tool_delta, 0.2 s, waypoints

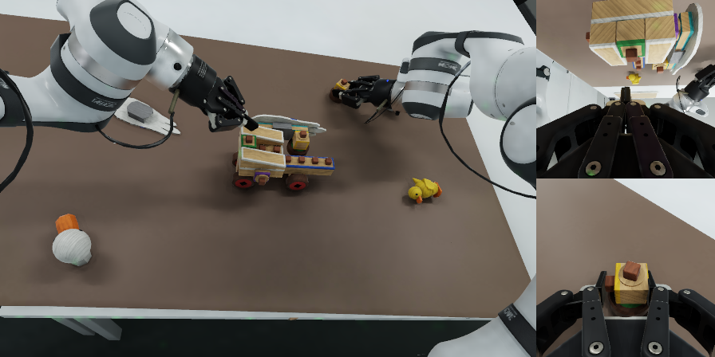R 323 676 750, -67 51 53, 62 -1 79, 43. L 53 517 444, 80 60 -8, 10 1 99, 0. Camera 714, 14 84 53, 99 -16 0

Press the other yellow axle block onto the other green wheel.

R498499500500499499516 L500500500
